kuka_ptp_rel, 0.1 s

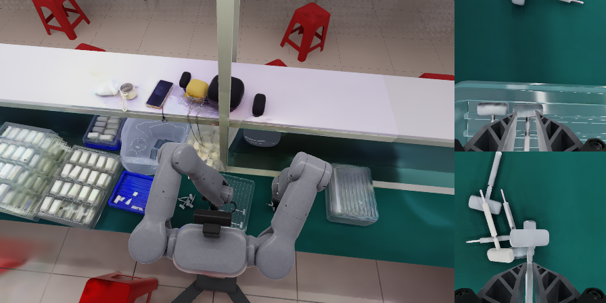R joints 32 -72 -94 -113 -103 -5 -13, 290 -281 65, -7 -2 -100, -99 10 6, 4. L joints -19 -97 56 -110 75 -39 -5, 255 37 52, 1 17 -99, 100 -10 0, 16. Camera -106 -47 1334, 48 3 -88, 10 -100 1

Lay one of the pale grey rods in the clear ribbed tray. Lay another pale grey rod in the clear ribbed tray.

R: PTP_REL {A1 -1.57, A2 -3.24, A3 4.62, A4 0.90, A5 5.24, A6 -4.31, A7 -2.99}
R: GRIP(0.0)
L: PTP_REL {A1 -1.66, A2 4.64, A3 3.12, A4 -2.22, A5 2.33, A6 2.78, A7 0.52}
L: GRIP(15.9)
